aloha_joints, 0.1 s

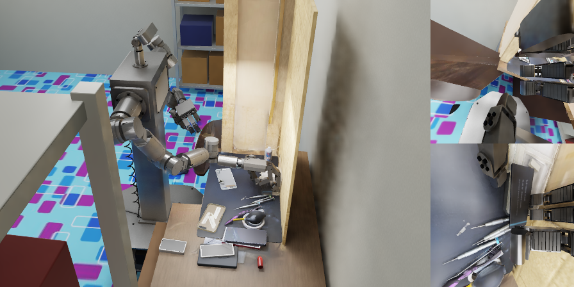R joints -74 119 -142 43 82 61 83, 570 -111 34, 15 -13 -98, -85 50 -19, 61, tips -60 -58 142, -76 -128 142, -53 -149 141, -6 -90 64. L joints -35 -51 -94 130 -133 -47 -40, 181 204 111, 22 -2 -98, 71 -68 17, 21, tips -57 92 118, -57 116 114, -34 141 123, -11 105 31. Camera 494 -1623 1291, -8 82 -56, 99 10 0
[-0.617, -0.888, -1.645, 2.276, -2.324, -0.818, -0.690, 0.16, -0.057, 0.092, 0.118, -0.057, 0.116, 0.114, -0.034, 0.141, 0.123, -0.011, 0.105, 0.031, -1.294, 2.085, -2.483, 0.754, 1.424, 1.068, 1.451, 0.49, -0.060, -0.058, 0.142, -0.076, -0.128, 0.142, -0.053, -0.149, 0.141, -0.006, -0.090, 0.064]

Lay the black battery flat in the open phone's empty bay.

[-0.617, -0.888, -1.645, 2.276, -2.324, -0.818, -0.690, 0.17, -0.057, 0.093, 0.118, -0.057, 0.115, 0.114, -0.034, 0.141, 0.123, -0.011, 0.105, 0.031, -1.288, 2.083, -2.481, 0.746, 1.423, 1.065, 1.460, 0.41, -0.060, -0.062, 0.140, -0.072, -0.121, 0.139, -0.051, -0.144, 0.139, -0.006, -0.090, 0.064]
